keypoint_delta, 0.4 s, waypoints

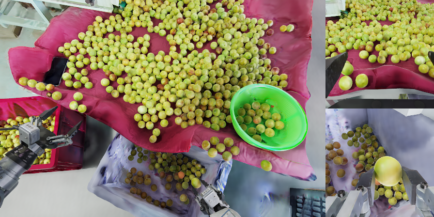R 117 766 -23, -38 73 57, 78 -8 62, 34. L -307 562 191, 46 30 83, 88 -2 -48, 101. Camera 1091, -1 94 34, 100 1 0

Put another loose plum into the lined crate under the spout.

R489510495503500503495501496
